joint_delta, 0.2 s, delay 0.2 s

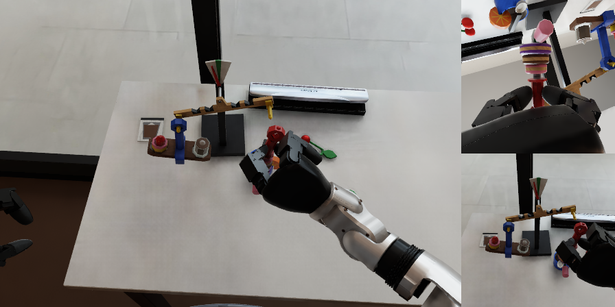R joints -29 -50 49 -9 -96 20 -38, 329 -61 167, 93 23 -29, -14 95 29, 13, tips -12 68 124, -12 89 121, -48 37 56. L joints 50 71 34 -16 -10 3 -2, 203 317 125, 15 -56 -81, 99 13 9, 24, tips 22 69 121, 25 100 126, 51 42 48. Camera 0 -6 709, 50 1 -86, 1 -100 -1

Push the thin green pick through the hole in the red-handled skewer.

R399487564639475497326487t500500500 L505498505503503497497506t500500500m500500500
